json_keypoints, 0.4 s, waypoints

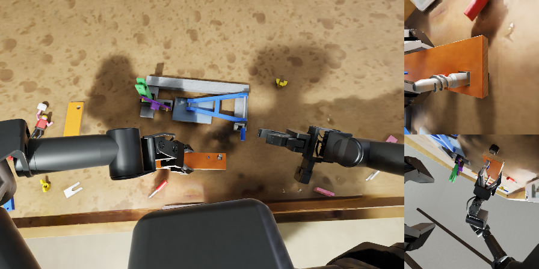R 335 -208 180, 22 97 13, -50 0 86, 71. L 317 22 31, -7 -49 -87, 99 -13 0, 56. Camera 146 -2 848, 30 -4 -95, -11 -99 0
{"right": {"points": [308.7, -323.6, 163.8, 358.0, -207.5, 140.4, 312.3, -207.7, 218.8]}, "left": {"points": [324.6, 80.9, 135.6, 354.2, 17.0, 31.4, 278.9, 27.0, 31.5]}}

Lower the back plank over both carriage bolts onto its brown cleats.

{"right": {"points": [308.7, -323.6, 163.8, 358.3, -207.5, 140.1, 312.1, -207.7, 219.1]}, "left": {"points": [324.4, 80.6, 125.1, 346.7, 17.3, 21.0, 285.9, 25.5, 21.1]}}
